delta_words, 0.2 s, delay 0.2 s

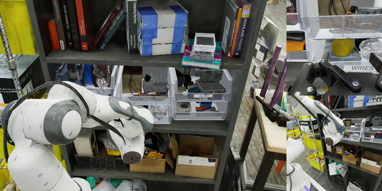R -32 791 1009, 2 18 98, 100 4 -3, 85. Camera 1285, 0 56 83, 100 0 0

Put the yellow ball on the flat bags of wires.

R left 3 up 10 near 16 tipaway 1 open 1
